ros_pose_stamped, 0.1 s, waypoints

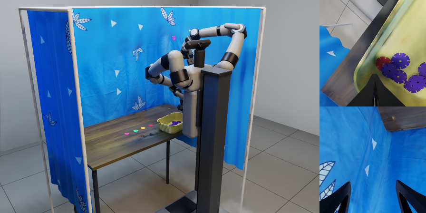R 362 -245 438, 49 -39 -78, 35 91 -24, 59. L 231 -166 72, -24 -9 -97, 73 64 -24, 0. Camera -1081 1152 824, 73 -59 -34, -63 -78 0
right_pose: {position: {x: 0.3615, y: -0.2451, z: 0.4384}, orientation: {x: 0.135, y: 0.933, z: -0.170, w: 0.287}}
right_gripper: {position: 0.0590}
left_pose: {position: {x: 0.2305, y: -0.1659, z: 0.0718}, orientation: {x: -0.417, y: -0.899, z: 0.092, w: 0.092}}
left_gripper: {position: 0.0000}

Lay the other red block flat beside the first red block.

right_pose: {position: {x: 0.3618, y: -0.2454, z: 0.4384}, orientation: {x: 0.134, y: 0.935, z: -0.171, w: 0.282}}
right_gripper: {position: 0.0601}
left_pose: {position: {x: 0.2300, y: -0.1676, z: 0.0653}, orientation: {x: -0.417, y: -0.900, z: 0.092, w: 0.090}}
left_gripper: {position: 0.0004}
